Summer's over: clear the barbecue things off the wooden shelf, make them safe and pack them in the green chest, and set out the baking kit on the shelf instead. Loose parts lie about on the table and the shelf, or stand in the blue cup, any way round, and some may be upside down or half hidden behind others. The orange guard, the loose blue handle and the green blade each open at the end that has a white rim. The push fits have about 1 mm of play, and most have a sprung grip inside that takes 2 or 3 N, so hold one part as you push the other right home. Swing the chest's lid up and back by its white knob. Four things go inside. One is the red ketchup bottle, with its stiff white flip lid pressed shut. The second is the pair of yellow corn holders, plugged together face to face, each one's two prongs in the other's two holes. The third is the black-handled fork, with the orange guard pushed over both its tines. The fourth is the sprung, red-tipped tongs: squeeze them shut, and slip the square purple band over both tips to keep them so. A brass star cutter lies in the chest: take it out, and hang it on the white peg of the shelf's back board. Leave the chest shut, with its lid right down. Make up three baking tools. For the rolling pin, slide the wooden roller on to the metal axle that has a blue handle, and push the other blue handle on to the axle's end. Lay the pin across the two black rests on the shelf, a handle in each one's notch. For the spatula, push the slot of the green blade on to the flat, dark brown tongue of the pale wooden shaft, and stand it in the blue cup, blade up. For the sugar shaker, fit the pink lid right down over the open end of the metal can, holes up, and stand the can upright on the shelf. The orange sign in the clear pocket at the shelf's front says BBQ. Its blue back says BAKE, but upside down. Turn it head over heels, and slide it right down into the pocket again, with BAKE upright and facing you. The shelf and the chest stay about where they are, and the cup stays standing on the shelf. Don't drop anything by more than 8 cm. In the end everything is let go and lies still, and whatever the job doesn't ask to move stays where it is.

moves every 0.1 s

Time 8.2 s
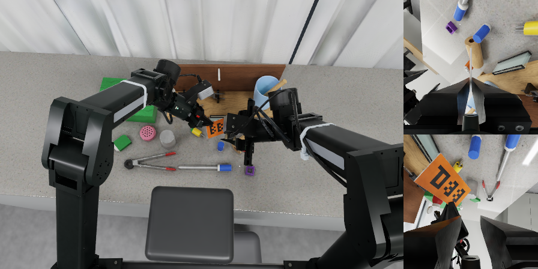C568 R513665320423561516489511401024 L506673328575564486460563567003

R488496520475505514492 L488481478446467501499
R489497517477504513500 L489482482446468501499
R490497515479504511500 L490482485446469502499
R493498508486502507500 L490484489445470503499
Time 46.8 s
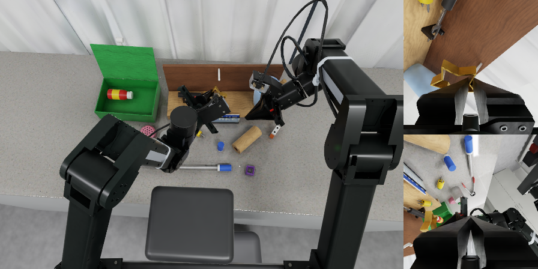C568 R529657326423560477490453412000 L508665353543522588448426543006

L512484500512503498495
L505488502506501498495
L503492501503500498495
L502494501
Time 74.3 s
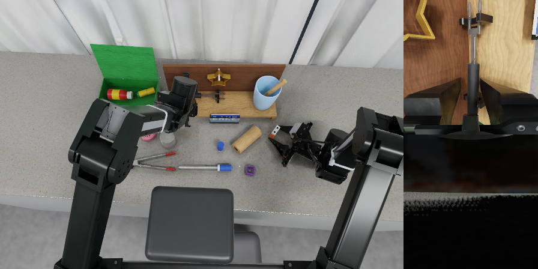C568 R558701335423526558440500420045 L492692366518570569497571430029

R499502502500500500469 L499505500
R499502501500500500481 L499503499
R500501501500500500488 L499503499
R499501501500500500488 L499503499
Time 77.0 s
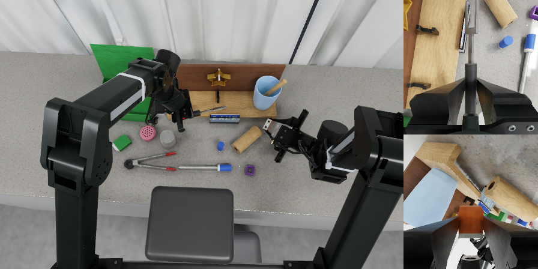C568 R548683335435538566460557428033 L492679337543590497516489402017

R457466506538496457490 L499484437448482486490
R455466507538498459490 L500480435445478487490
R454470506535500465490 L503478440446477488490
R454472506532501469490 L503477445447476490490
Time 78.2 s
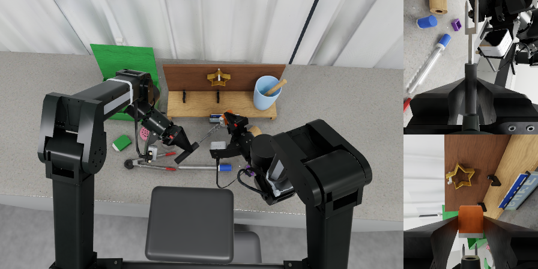C568 R517669335455527585519596480033 L493670308573550453534414462017

R500496500 L501494498497499500490
R500496500 L501496499
R500496500 L501498499
R500497500
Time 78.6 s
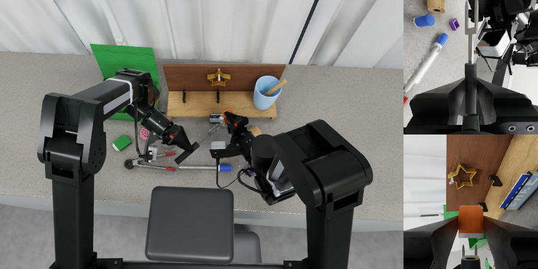C568 R517669335455526586519596481033 L493669307573549452534413463017

hold
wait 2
R499500499
R499499498
R499499497501500501490
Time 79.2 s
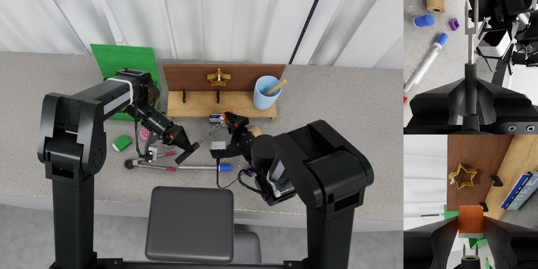C568 R517668334455525586518596481033 L493669307573549452534413463017

R499499497
R499500498
R499501498500500500490
R499502498
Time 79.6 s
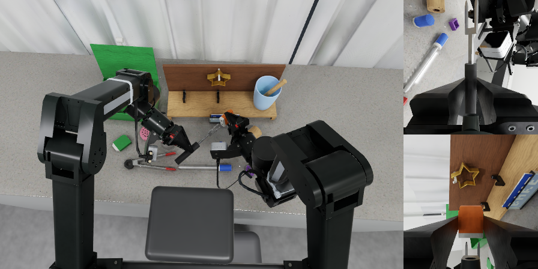C568 R517667334455524586518597483033 L493669307573549452534413463017

R498502498
R497502498
R497502497
R498502497
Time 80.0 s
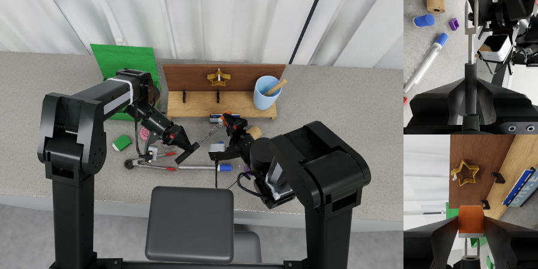C568 R516668333454524586518597483033 L493669307573549452534413463017

R498502497
R498502497
R497502497
R497502497
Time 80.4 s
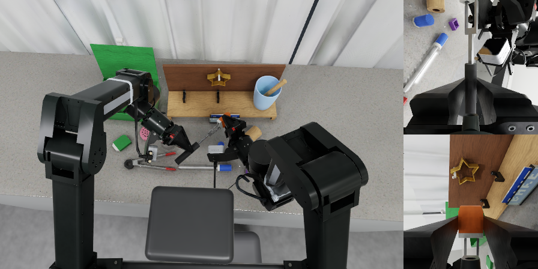C568 R515668332455524586518597483033 L493669307573549452534413464017

R496501497
R498501498
hold
hold
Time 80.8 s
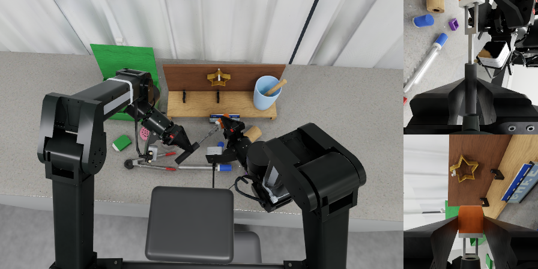C568 R514668331455524586518597482033 L493669307573549452534413464017

hold
hold
hold
R498500498
R496500497500499501490 L500500501500500499490
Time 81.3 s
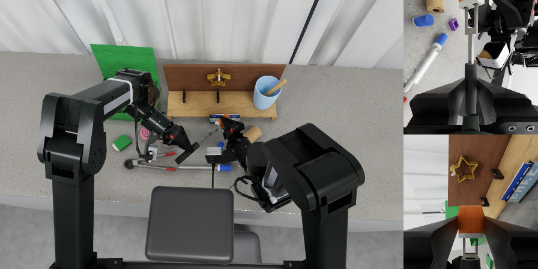C568 R514668331455524586518597482033 L493669307573549452534413464017

R492500494 L501499502501499499490
R488501491499497501490 L502499503
R485501489499496501490 L503499503501499498490
R484501489499496501490 L504499504502499497490
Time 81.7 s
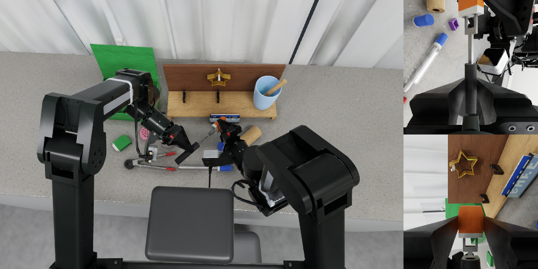C568 R512668328455524586517597482033 L493669307573549452534413464017

R485500489499497501490 L504499504502499497490
R487501490499497501490 L503498504502499497490
R491501493 L503498503501499497490
R492501494499497500490 L503498503
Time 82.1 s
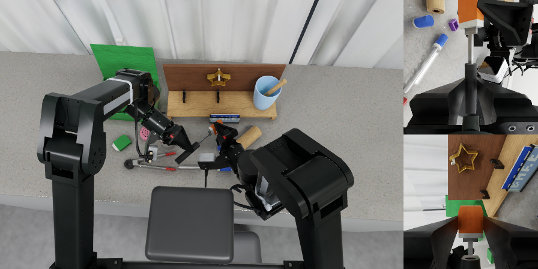C568 R510668326455524586517597482033 L493669307573549453534413463017

R492501495499497500490 L503498503
R492501495498497500490 L503498504502499497490
R492501495498496501490 L503499503
R492502495499495501490 L503499503
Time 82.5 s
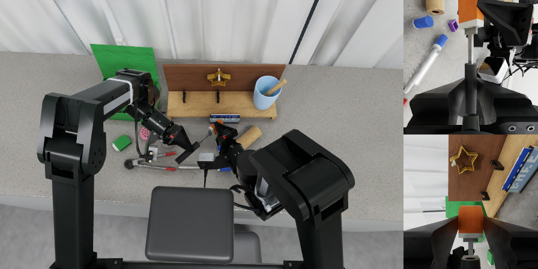C568 R510668326457524587517597482033 L493669308574548453533413463017

R491502495499495501490 L503499503
R491502495499495501490 L502498503
R491502495498495501490 L502499502
R492502495498495501490 L502498502
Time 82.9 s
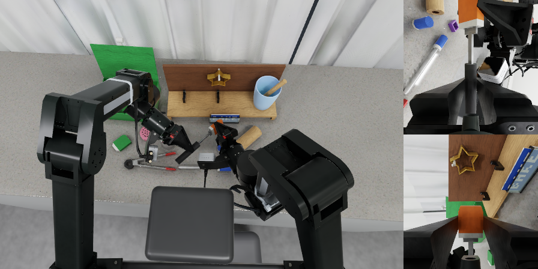C568 R510668326457524587517597482033 L493669308574548453533413463017

R492502495499495501490 L502498502
R492502495499495500490 L502498502
R492501496499496500490 L502498502
R493502496499496500490 L502498502
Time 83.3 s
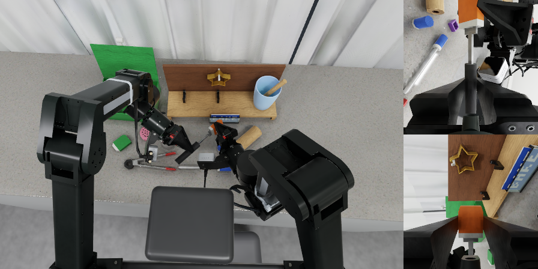C568 R510668326456524587517597482033 L493669307574548453533413463017

R493502495499496500490 L503498502
R493501496499496500490 L503498502
R493501496499496500490 L502498502
R493501496499496500490 L502498502
R493501496499496500490 L503498502
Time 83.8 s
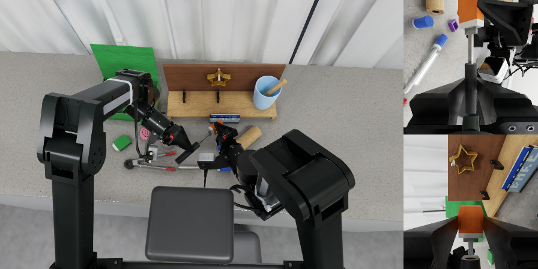C568 R510668326456524587517597481033 L493669307574548453533413463017

R493501496499496500490 L503498502
R493501496500496501490 L502498502
R493501496500496501490 L502498502
R493501496500496500490 L503498502
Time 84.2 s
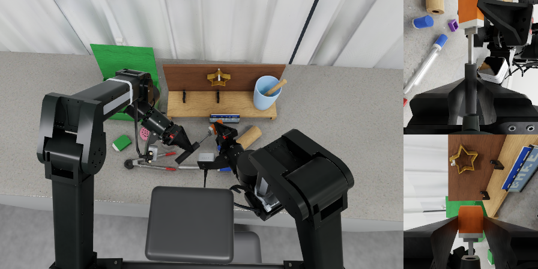C568 R510668326456524587516597482033 L493669307574548453533413463017

R493501496499496500490 L503499502
R493501496499496500490 L503498502
R496501497499497500490 L502499501500499499490
R498501499500498500490 L501500501
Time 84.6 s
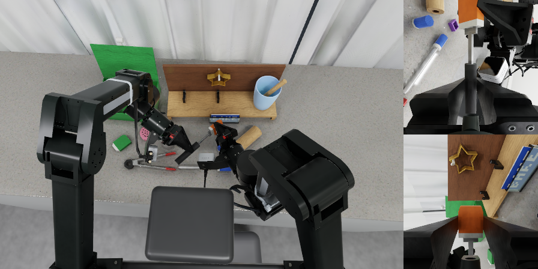C568 R510668326456524586517597481033 L493669307574548453533413463017

R499500500500499500514 L501500500500500500490
R501499501500500500512 L500499500
R505500503500503499508
R521500512501511497500 L494503492497503505490
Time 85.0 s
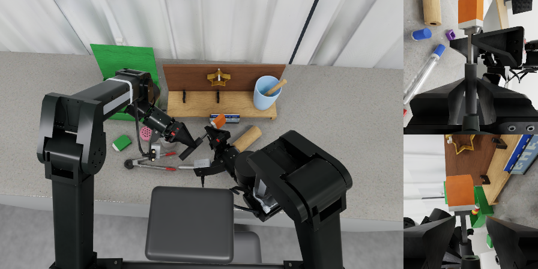C568 R503669322445525580517597481044 L495667310578545457529412461017

R525497509502513497500 L492506491498504507490
R527495505503513498500 L491506490497504507490
R531493497503513497500 L486508495501504507490
R535490491503513497500 L484508502505505505490
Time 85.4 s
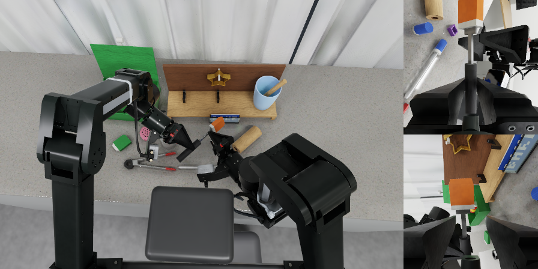C568 R506669317445527579518596479044 L493668309575548455531414460017

R539499489502514487500 L469510517517507503490
R542510491501514477500 L456513528526511502490
R547527492498512461500 L444517536531514504490
R551539492496510451500 L441518538532516505490
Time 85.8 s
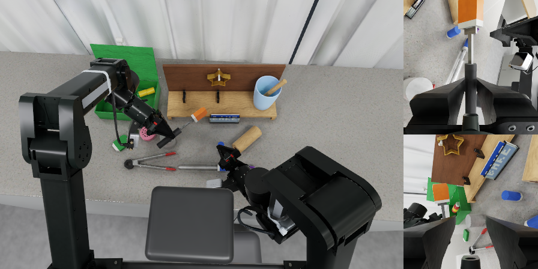C568 R514674309455543578544587477044 L477672321570563465527433431017

R554546490493505443500 L441520537531517507490
R555548487492501439500 L441520537530518509490
R555545487491496439500 L441520539530518511490
R554540489491493441500 L441520540529519512490
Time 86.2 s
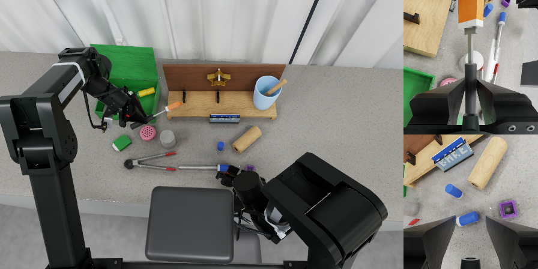C568 R526693301484573566590538479044 L456677336557580481516466407016

R546527494494494453500 L441521542528519515490
R539515498498497463500 L441522542527520517490
R529502505502501477500 L445524543525520520490
R525495509505504485500 L448526544524520521490
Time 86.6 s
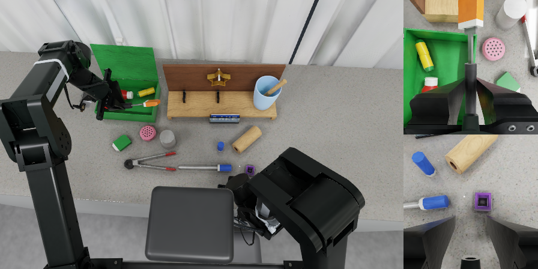C568 R532700296500581559599508489044 L436684351538592498497500400016

R522493511506506489500 L461528536518516519490
R521492512506507490500 L472529527513512516490
R521492511506507490500 L484530515507507510490
R521492511507507490500 L491530509504503506490
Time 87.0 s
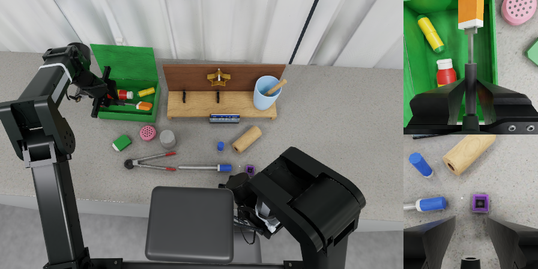C568 R533700297503580560599505488044 L428694358526596507483511402016

R517493509506505492500 L494527505502501504490
R513494507505504494500 L495524504502501504490
R509496505503503496500 L494516504502501504490
R506498502502502497500 L494511504502501504490
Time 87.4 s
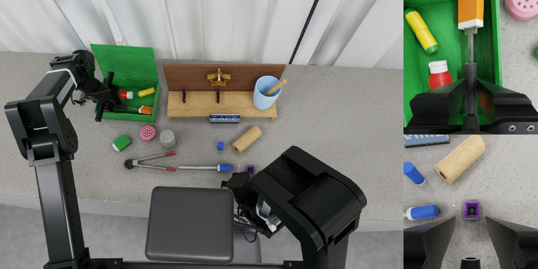C568 R537699299509577563599501485044 L428700359526596507483512402016

R503499501 L494507503501500504490
L495505502501500503490
L495505502501500503514
L495505502501500503509
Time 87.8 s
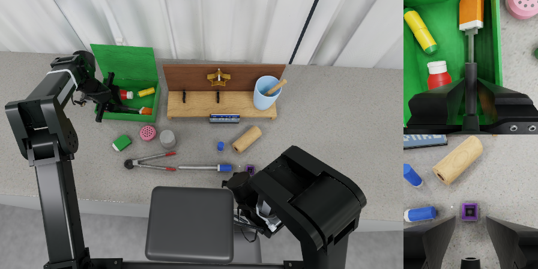C568 R537698299510577563599500484044 L428701359526596507483512402022

L494504503501500504506
L494504503501500504500
L496503502501500503500
L497502502
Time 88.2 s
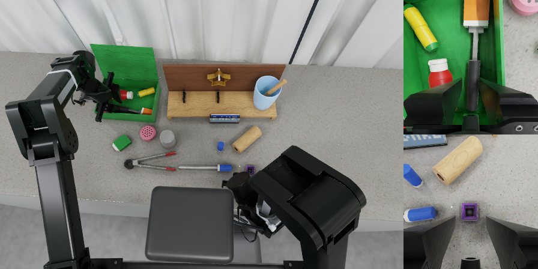C568 R537698299511577563599500484044 L427702359524597508483513402026

L498502501
hold
hold
hold
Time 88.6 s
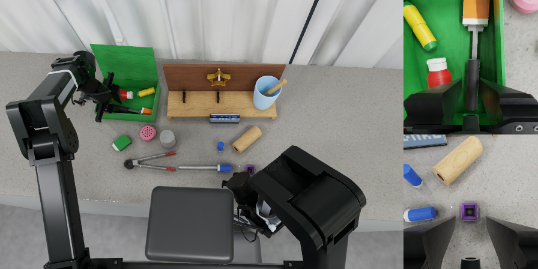C568 R537698299511577563599500484044 L427702359524597508482513402026

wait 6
L499495499
L498490499
L499475495
L499460493
L506449484499498500515
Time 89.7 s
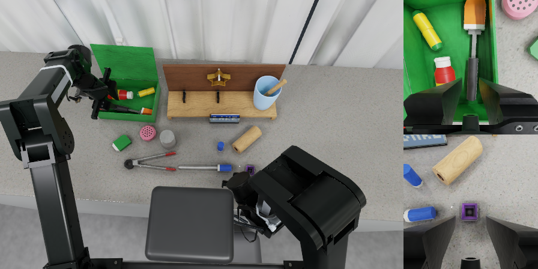C568 R537698299511577563599500484044 L427692358523597509482513402029

L514447475497496500515
L524460463496494499520
L531473457496494499513
L533492454496493499515
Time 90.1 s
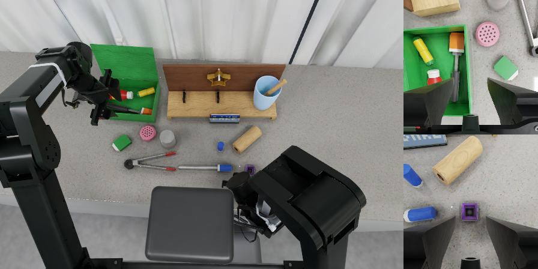C568 R537698299511577563599500484044 L437679343524597504487508401053

L533503455497492500510
L532514455497491500506
L533521456498491500500
L532528457498491501500
